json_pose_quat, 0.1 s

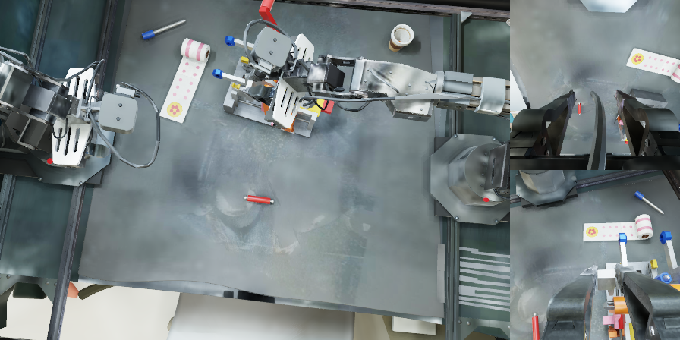R 84 54 246, 16 76 -63, 98 -22 -1, 17. L -31 289 248, 1 -24 -97, 100 1 1, 47. Camera -196 22 919, 19 1 -98, 9 -100 1
{"right": {"position": [0.084, 0.054, 0.246], "rotation": [0.271, -0.705, -0.565, -0.333], "gripper": 0.017}, "left": {"position": [-0.031, 0.289, 0.248], "rotation": [0.089, 0.699, 0.705, -0.083], "gripper": 0.047}}

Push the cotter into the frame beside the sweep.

{"right": {"position": [0.084, 0.048, 0.239], "rotation": [0.271, -0.707, -0.563, -0.331], "gripper": 0.000}, "left": {"position": [-0.035, 0.282, 0.246], "rotation": [0.081, 0.698, 0.707, -0.079], "gripper": 0.048}}
